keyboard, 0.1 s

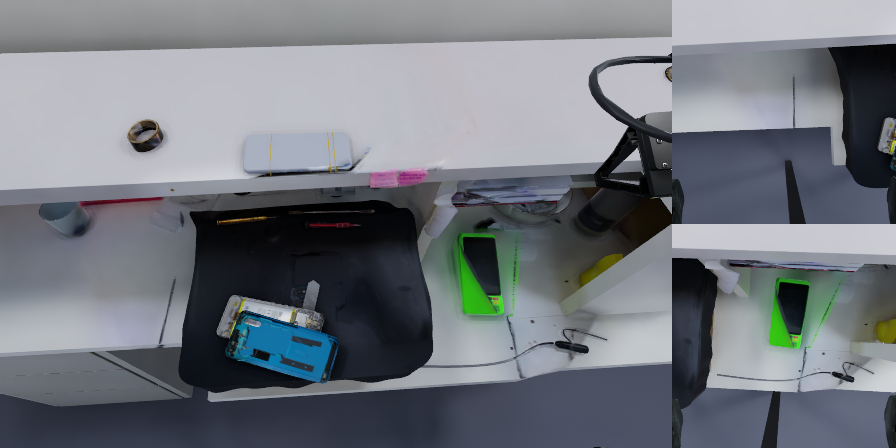R 322 258 243, -6 90 44, 99 1 14, 98. L -362 258 196, 0 90 43, 100 -2 4, 98. Camera 570, 2 83 56, 100 -3 0

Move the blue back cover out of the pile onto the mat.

R> a15 f5 s3 k1 q2
